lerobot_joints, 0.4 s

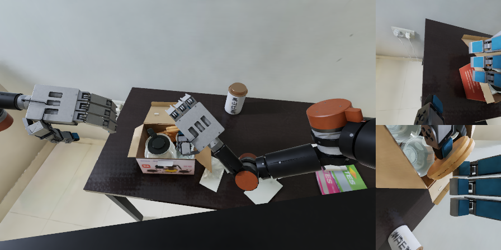R joints -40 97 -23 -57 102 -69 -63, 531 -31 160, 59 2 -81, -81 -4 -59, 7, tips -99 -70 133, -87 -93 123, -56 -98 108, -32 -115 106. L joints -142 -59 -51 55 -128 -88 -70, 529 283 193, 36 3 -93, 35 -93 11, 83, tips -101 53 142, -125 156 144, -94 167 143, -62 176 139. Torso joints 505. Base. Head -8 52. Camera 129 -9 682, 61 -8 -79, -13 -99 0
{"right_j1.pos": -39.7, "right_j2.pos": 97.5, "right_j3.pos": -23.3, "right_j4.pos": -57.4, "right_j5.pos": 102.0, "right_j6.pos": -69.4, "right_j7.pos": -62.7, "right_grip.pos": 5, "right_thumb_x.pos": -98.7, "right_thumb_y.pos": -70.1, "right_thumb_z.pos": 132.6, "right_index_x.pos": -86.8, "right_index_y.pos": -92.5, "right_index_z.pos": 122.5, "right_middle_x.pos": -55.7, "right_middle_y.pos": -98.0, "right_middle_z.pos": 107.7, "right_ring_x.pos": -32.0, "right_ring_y.pos": -115.2, "right_ring_z.pos": 105.5, "left_j1.pos": -141.8, "left_j2.pos": -59.1, "left_j3.pos": -51.0, "left_j4.pos": 55.3, "left_j5.pos": -127.6, "left_j6.pos": -87.7, "left_j7.pos": -69.7, "left_grip.pos": 57, "left_thumb_x.pos": -101.5, "left_thumb_y.pos": 53.0, "left_thumb_z.pos": 141.9, "left_index_x.pos": -125.0, "left_index_y.pos": 156.1, "left_index_z.pos": 144.0, "left_middle_x.pos": -93.8, "left_middle_y.pos": 167.2, "left_middle_z.pos": 142.6, "left_ring_x.pos": -62.1, "left_ring_y.pos": 176.2, "left_ring_z.pos": 138.9, "t1.pos": 504.8, "forward.pos": 0.0, "left.pos": 0.0, "turn_left.pos": 0.0, "pan.pos": -8.0, "tilt.pos": 51.8}

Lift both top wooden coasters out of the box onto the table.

{"right_j1.pos": -35.6, "right_j2.pos": 94.5, "right_j3.pos": -20.1, "right_j4.pos": -71.2, "right_j5.pos": 111.0, "right_j6.pos": -66.8, "right_j7.pos": -72.9, "right_grip.pos": 4, "right_thumb_x.pos": -98.7, "right_thumb_y.pos": -70.2, "right_thumb_z.pos": 132.5, "right_index_x.pos": -86.8, "right_index_y.pos": -92.5, "right_index_z.pos": 122.5, "right_middle_x.pos": -55.8, "right_middle_y.pos": -98.0, "right_middle_z.pos": 107.7, "right_ring_x.pos": -32.0, "right_ring_y.pos": -115.3, "right_ring_z.pos": 105.6, "left_j1.pos": -141.8, "left_j2.pos": -59.1, "left_j3.pos": -51.0, "left_j4.pos": 55.3, "left_j5.pos": -127.6, "left_j6.pos": -87.7, "left_j7.pos": -69.7, "left_grip.pos": 58, "left_thumb_x.pos": -101.3, "left_thumb_y.pos": 53.7, "left_thumb_z.pos": 141.6, "left_index_x.pos": -125.2, "left_index_y.pos": 156.3, "left_index_z.pos": 143.9, "left_middle_x.pos": -93.6, "left_middle_y.pos": 166.9, "left_middle_z.pos": 142.5, "left_ring_x.pos": -61.9, "left_ring_y.pos": 175.8, "left_ring_z.pos": 138.9, "t1.pos": 504.9, "forward.pos": 0.0, "left.pos": 0.0, "turn_left.pos": 0.0, "pan.pos": -7.8, "tilt.pos": 51.8}
